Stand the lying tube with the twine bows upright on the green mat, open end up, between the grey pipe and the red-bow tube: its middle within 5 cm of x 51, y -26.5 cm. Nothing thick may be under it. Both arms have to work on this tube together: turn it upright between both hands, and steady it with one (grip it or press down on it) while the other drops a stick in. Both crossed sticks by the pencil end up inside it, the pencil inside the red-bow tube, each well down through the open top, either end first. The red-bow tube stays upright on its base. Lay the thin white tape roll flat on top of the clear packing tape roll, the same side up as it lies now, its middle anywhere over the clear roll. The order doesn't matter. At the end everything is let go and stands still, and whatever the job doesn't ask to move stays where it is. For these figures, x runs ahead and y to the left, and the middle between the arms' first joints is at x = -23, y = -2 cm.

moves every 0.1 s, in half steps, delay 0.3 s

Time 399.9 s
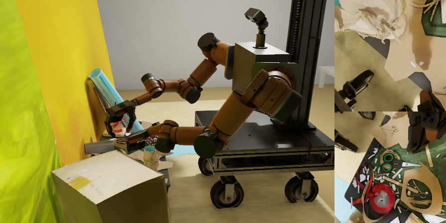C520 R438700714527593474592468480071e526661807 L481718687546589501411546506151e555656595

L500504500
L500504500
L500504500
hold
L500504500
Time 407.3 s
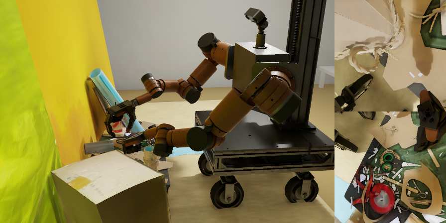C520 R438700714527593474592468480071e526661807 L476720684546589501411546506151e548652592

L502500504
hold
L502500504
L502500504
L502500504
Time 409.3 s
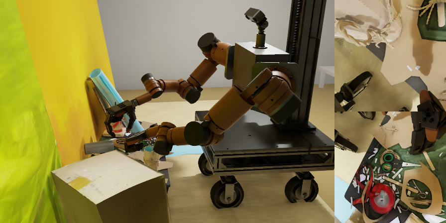C520 R438700714527593474592468480071e526661807 L478720687546589501411546506151e547649593

hold
L500498500
L500494500
L504494502
L506498505
L508500503
L510498505
L504500502e519516508
L504500502e521518510
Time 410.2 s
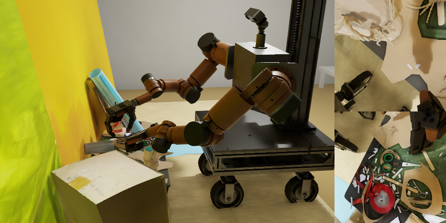C520 R438700714527593474592468480071e526661807 L479720688546589501411546506151e547650593

L508500505
L506500503
L506500503
L506500503
L504500502e515510508
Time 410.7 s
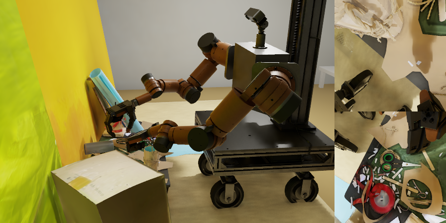C520 R438700714527593474592468480071e526661807 L480720689546589501411546506151e550652594

L504500502e515510510
L506500505
L504500502
hold
L502502500
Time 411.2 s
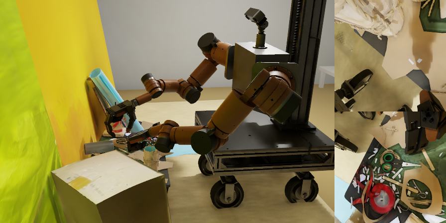C520 R438700714527593474592468480071e526661807 L482720689546589501411546506151e553654595

L500504500
L500506500
hold
L500502500
L500504500
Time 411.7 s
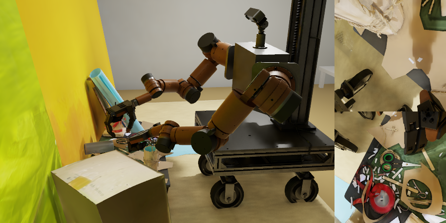C520 R438700714527593474592468480071e526661807 L482720690546589501411546506151e553654595

hold
hold
hold
hold
hold
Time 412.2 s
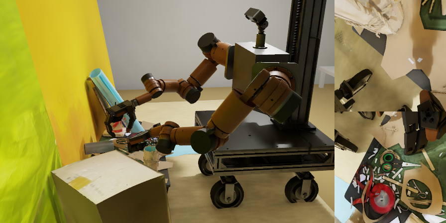C520 R438700714527593474592468480071e526661807 L482721690546589501411546506151e553654595

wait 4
L495500493
L489498487
L488498485
L489500487
L489500489
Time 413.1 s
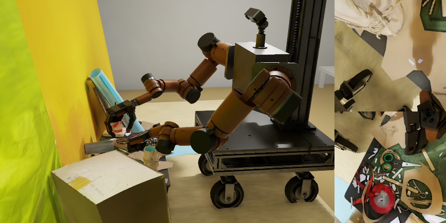C520 R438700714527593474592468480071e526661807 L481721689546589501411546506151e552653595

L489500489
L489500491
L489500491
L492500495
L492500495
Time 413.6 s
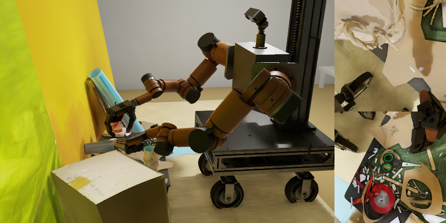C520 R438700714527593474592468480071e526661807 L478721686546589501411546506151e550653593

L490500495e489490493
L492500495e489490493
L492498495
L492500495
L492500495
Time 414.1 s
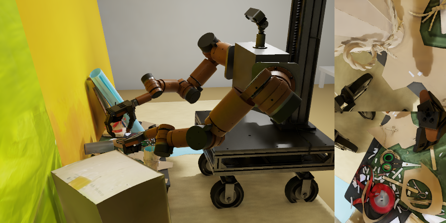C520 R438700714527593474592468480071e526661807 L476721684546589501411546506151e548651592

L494500497
L494500499
L496498500
L496498500
L494500497
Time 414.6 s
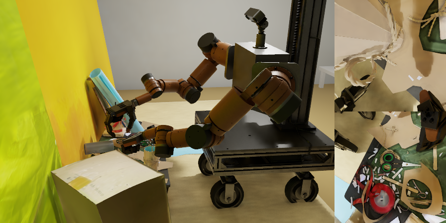C520 R438700714527593474592468480071e526661807 L474721683546589501411546506151e548650592

L496500500
L496500500
hold
L498500500
L496500498
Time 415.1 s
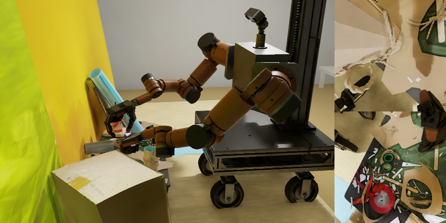C520 R438700714527593474592468480071e526661807 L473721682546589501411546506151e548650594

L496500500
L496500500
L496498500e496496498
L496498500
L496500500
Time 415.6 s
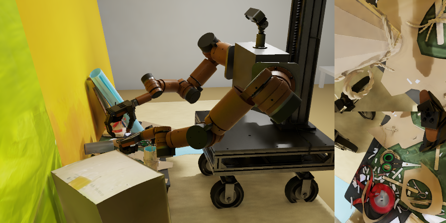C520 R438700714527593474592468480071e526661807 L472721682546589501411546506151e548649595

hold
hold
hold
hold
hold
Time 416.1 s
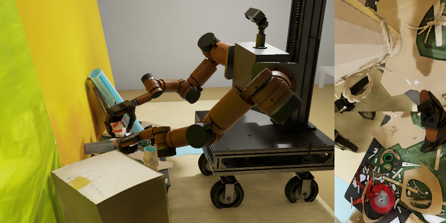C520 R438700714527593474592468480071e526661807 L471721682546589501411546506151e547648596

hold
L500496500
L502492500
L494492501
L486494503
L487496509
